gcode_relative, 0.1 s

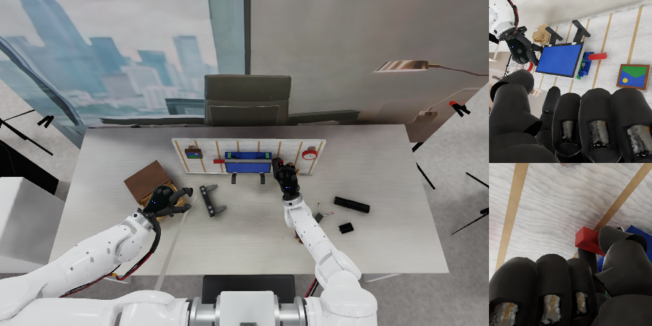R 566 -133 162, 88 39 -26, -32 9 -94, 13, tips -13 -137 189, -5 -154 187, -19 -118 105, -9 -115 98, 5 -116 88. L 368 192 278, 3 -85 -52, 99 -5 15, 23, tips -18 140 199, -12 165 191, -13 122 113, 1 121 103, 13 122 91. Camera 22 -5 1233, 45 1 -89, -2 -100 -2

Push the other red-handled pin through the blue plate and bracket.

T1 G91 G1 X0.0 Y0.0 Z0.0 A0.0 B0.0 C0.0 S23.9
T2 G91 G1 X0.0 Y0.0 Z0.0 A0.0 B0.0 C0.0 S25.1
